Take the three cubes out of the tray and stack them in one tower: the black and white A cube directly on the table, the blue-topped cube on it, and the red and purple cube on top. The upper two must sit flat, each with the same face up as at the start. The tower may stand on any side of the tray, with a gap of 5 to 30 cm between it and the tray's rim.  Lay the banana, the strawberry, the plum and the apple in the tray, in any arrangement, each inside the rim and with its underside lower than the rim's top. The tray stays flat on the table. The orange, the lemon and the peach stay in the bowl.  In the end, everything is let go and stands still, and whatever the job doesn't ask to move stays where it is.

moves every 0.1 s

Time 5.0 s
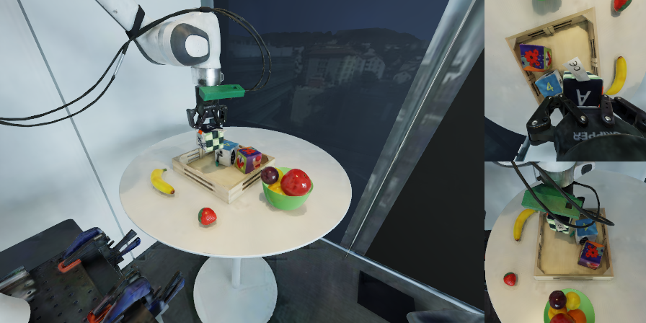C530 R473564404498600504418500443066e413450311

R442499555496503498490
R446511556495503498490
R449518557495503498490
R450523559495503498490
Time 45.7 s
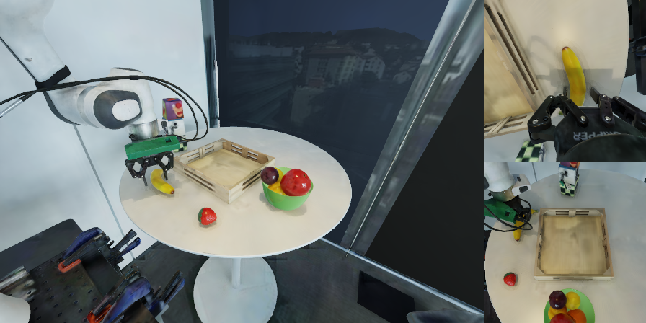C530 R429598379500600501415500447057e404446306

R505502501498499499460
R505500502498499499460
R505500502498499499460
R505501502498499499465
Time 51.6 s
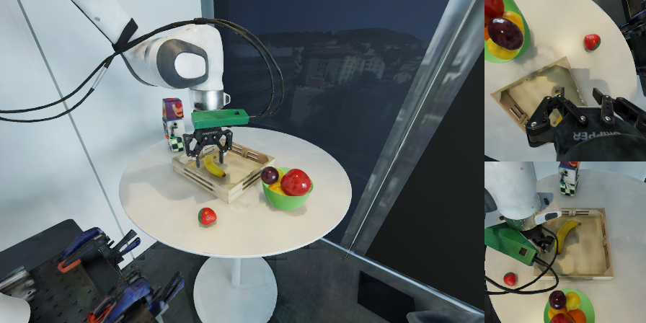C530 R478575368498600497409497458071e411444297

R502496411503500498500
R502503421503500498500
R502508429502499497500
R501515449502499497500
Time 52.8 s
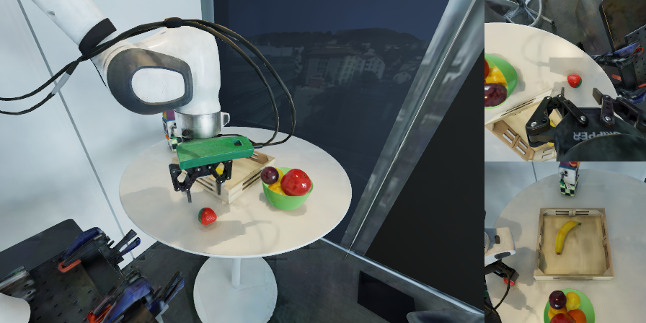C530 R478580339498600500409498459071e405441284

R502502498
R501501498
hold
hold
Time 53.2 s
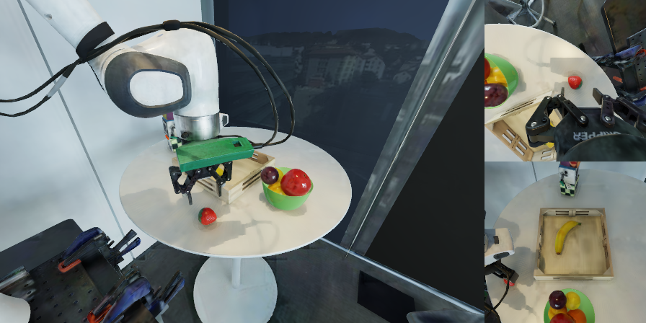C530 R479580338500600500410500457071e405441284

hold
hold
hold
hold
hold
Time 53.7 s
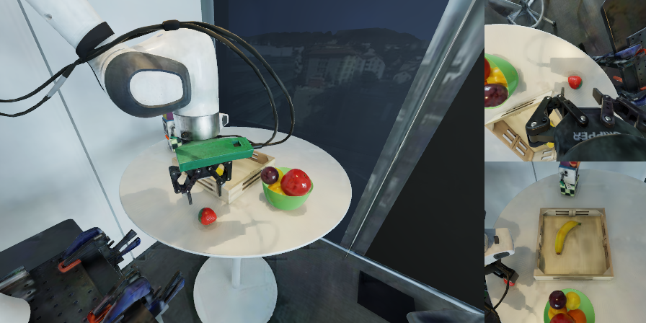C530 R479580338500600500409500458071e405441284

hold
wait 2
R502511501
R503523501501500499500
R504535502
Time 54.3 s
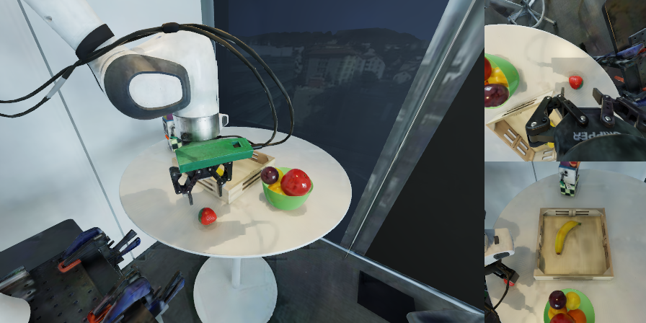C530 R479582339502600500409502458071e406441285

R503546502
R503546502
R502543503
R502535503
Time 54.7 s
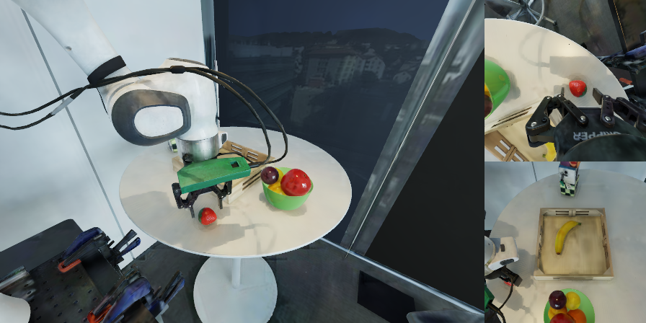C530 R479591338503600500409502459071e412443291

R503529503
R502516502500499502460
R501506500500499503460
R502502501500499502460
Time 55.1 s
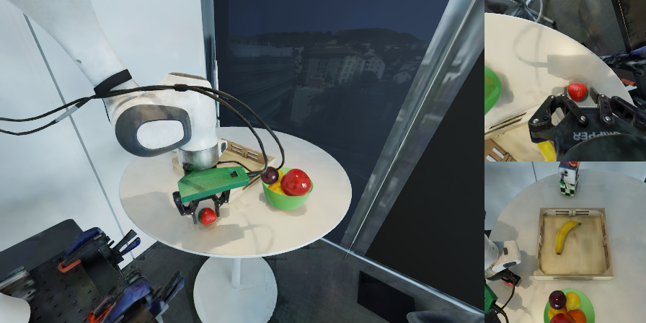C530 R479597338502600499409502459054e415445295

R502501501500499502460
R501501501500499502460
R501502501500499502460
R499492501500499503460
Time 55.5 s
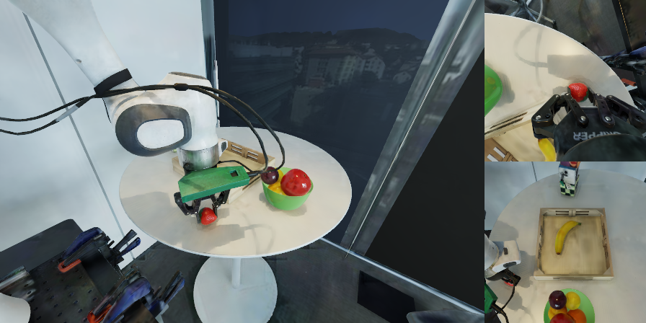C530 R479597338502600499409502459044e415444294

R497482501499499504460
R498467512499499504490
R500454523499499503490
R504449545
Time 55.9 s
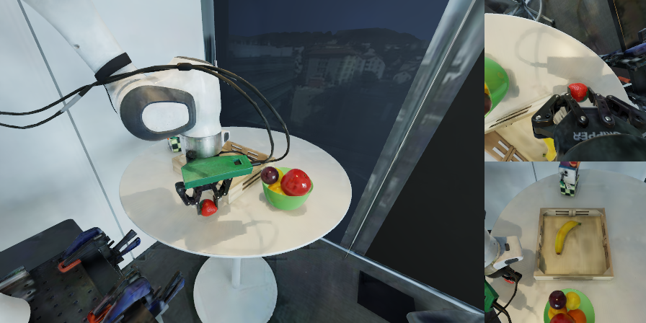C530 R480589341500600499409499459044e412443292

R505450561500499500490
R507459575
R508470582
R509482584
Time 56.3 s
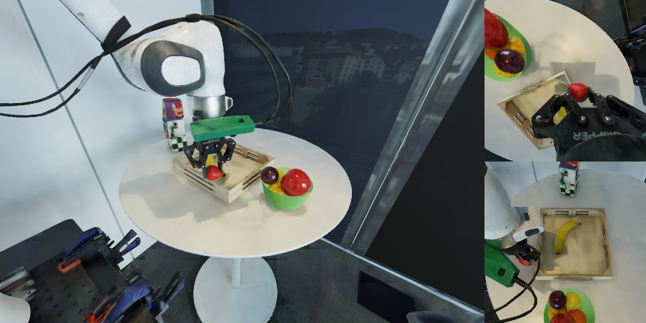C530 R481574362502600502409502458044e410443293

R512492586
R513500588497501502490
R514505589497501502490
R514510590497501502490
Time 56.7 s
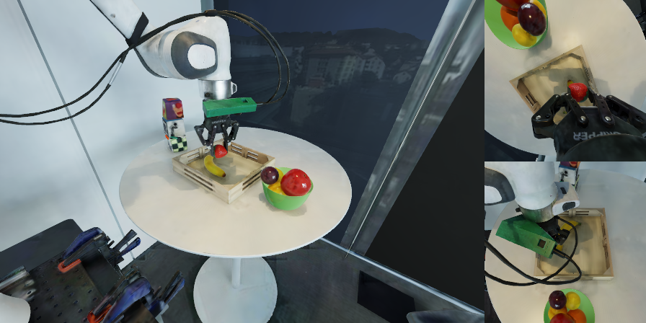C530 R484570386502600502409502458044e415448304

R514513590497501502490
R513521582497501502490
R512528573497501501490
R510534553497501501490
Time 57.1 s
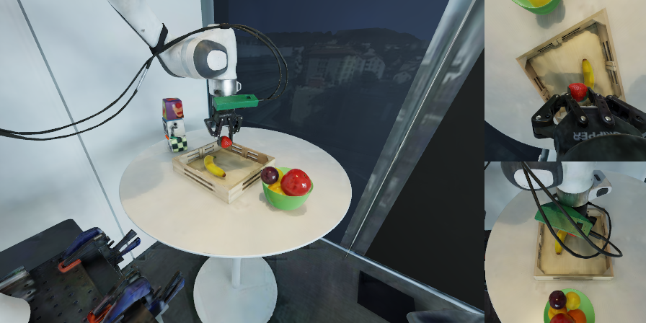C530 R487572408501600502409502458044e422456317

R507537536497500501490
R505529521497500501490
R503519512497500501490
R501511508
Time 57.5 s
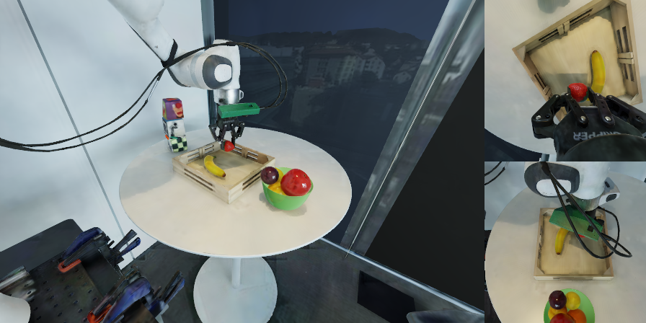C530 R489579414500600502409501458044e426463323

R499506506
R498506504
R497506503
R497507502
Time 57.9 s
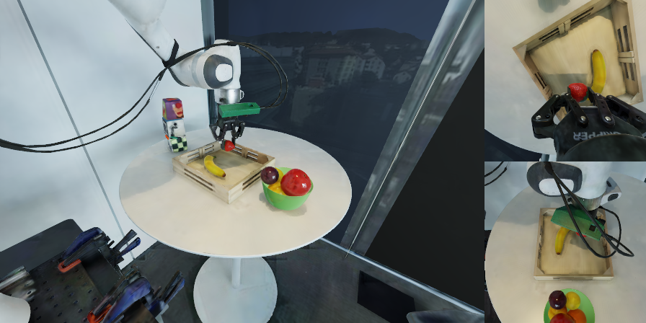C530 R489579415500600501409500458044e426464324

R498506502
R500504501
R502501500
R503499499
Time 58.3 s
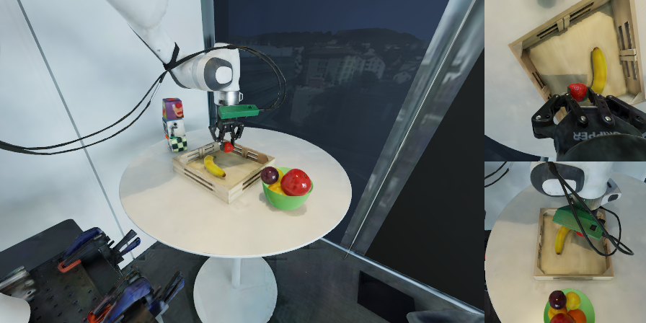C530 R488581415499600500409499458044e427465326

R502498498
R501498498
hold
hold
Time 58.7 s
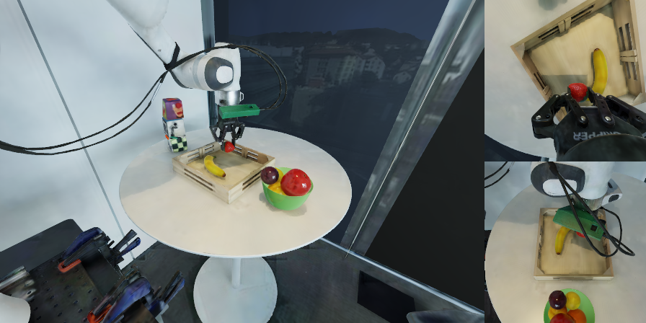C530 R489581415500600500409500458044e427465326

R498499499
R498499499
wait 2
R499499498
R500499498
R500510499
R501520501501500499490
R501531502
R503540504
R504541505
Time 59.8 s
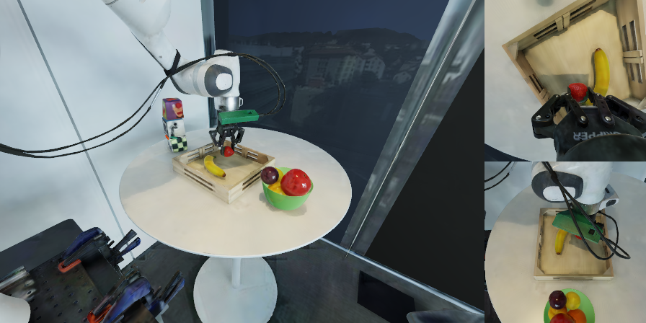C530 R488587414500600499409499458044e427467327

R504537506503500498490
R504530506503500498490
R503524506503500498490
R501514503501500499517
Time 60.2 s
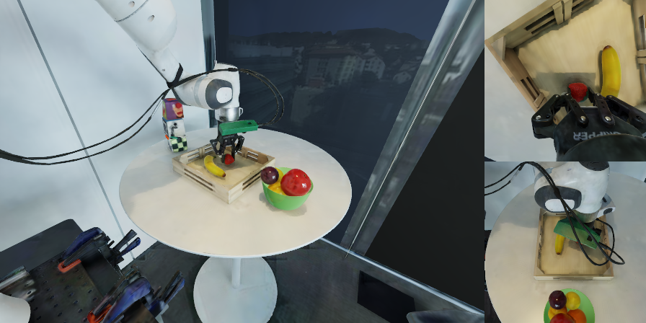C530 R489595415500600499409500458043e429470329

R500506501500500500517
R500503501500501500517
R500503501500501500511
R500494496
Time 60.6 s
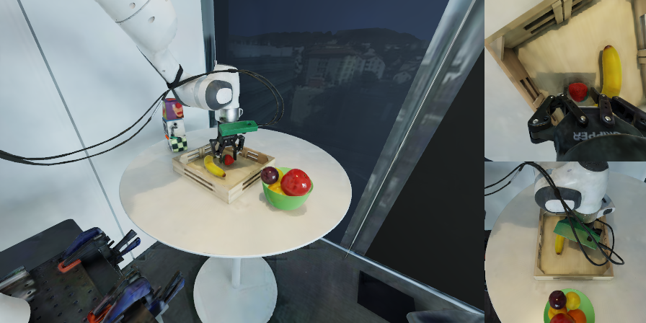C530 R489595415500600499409500458060e429470329

R500485492499500501500
R507471481
R513459472
R523451458500498501512
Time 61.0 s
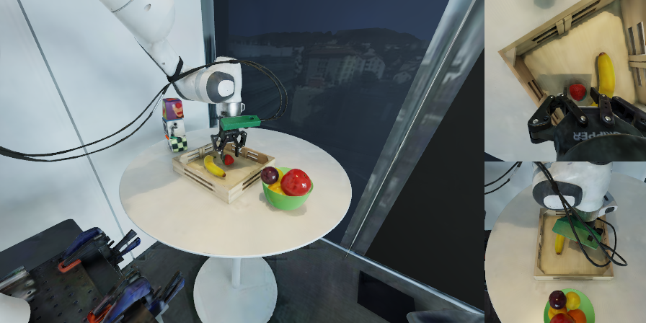C530 R491590412500600498409500459061e428468328

R530449446501496501512
R535452437502494501509
R537457433502493501500
R535462432502492501500
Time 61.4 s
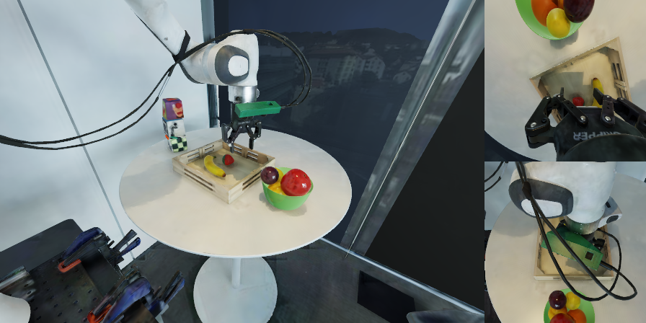C530 R504573394501600498410500457073e428459316

R533465432502491501500
R531468434502491502500
R531469435501491502500
R528474441502492502500
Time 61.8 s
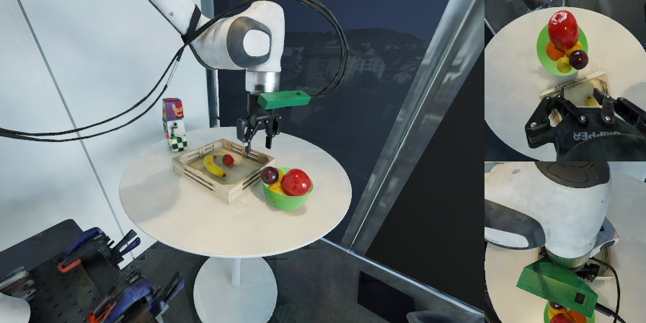C530 R516563374501600497413500451073e427453306

R526479448502493502500
R518491461502495501500
R512501472503496502500
R504505486503496502500
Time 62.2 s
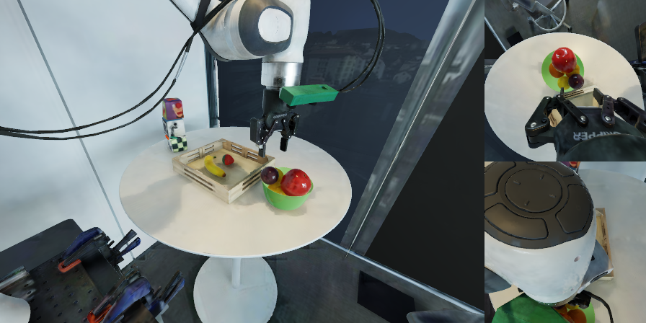C530 R523559360501600497414499449073e427451301

R499506496503497502500
R498503502503497501500
R498502504503497501500
R498502505504497501500
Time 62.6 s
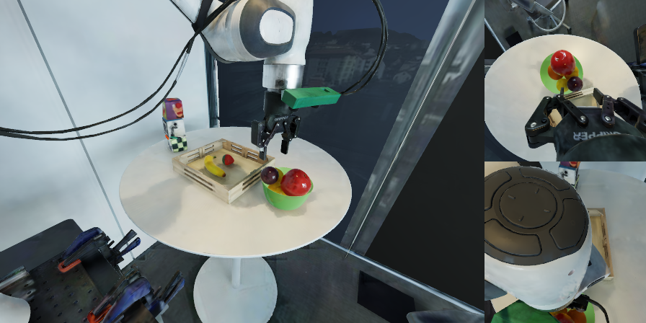C530 R524560359501600496414499449073e428451301

R498502505504497501500
R498502505503498501500
R500501503
R501501502
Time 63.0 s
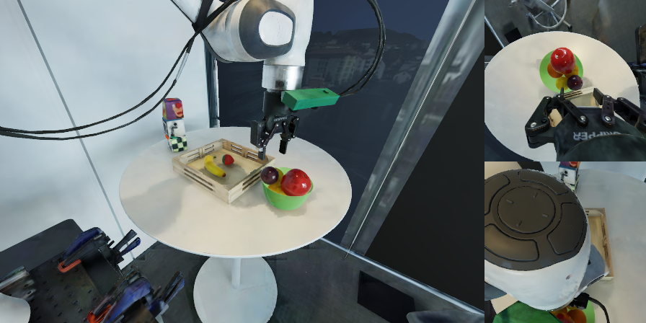C530 R523560360500600498416499446073e428451301

R501500502
hold
hold
hold
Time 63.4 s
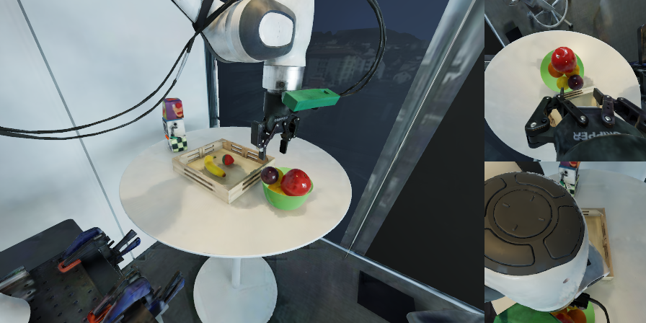C530 R523560360500600499416499446073e428451301

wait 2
R502512500501501499500
R503523502
R503535502
R504543503500500499500
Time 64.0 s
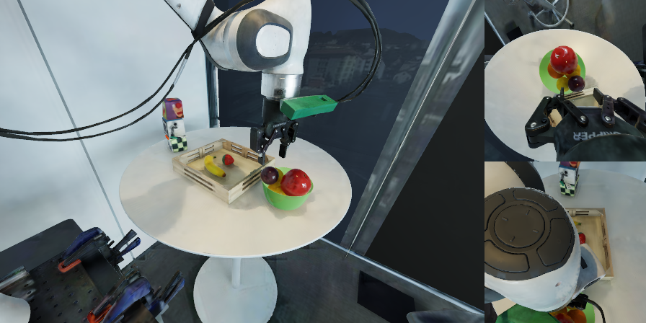C530 R523564360501600500415501447073e428452301

R505543503
R505539503
R505531502
R505525502
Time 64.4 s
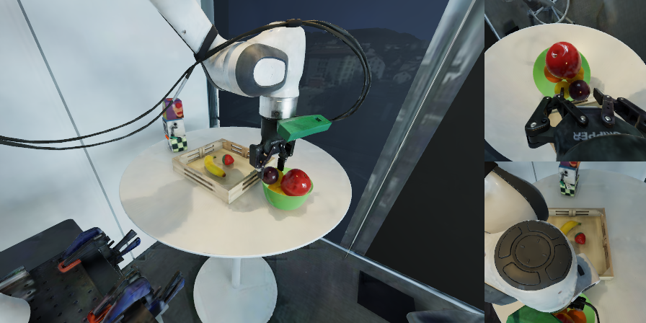C530 R523576360502600500415502447073e432455304

R502513501500500501460
R499504500499500502460
R499500500499500502460
R499500500499500502460
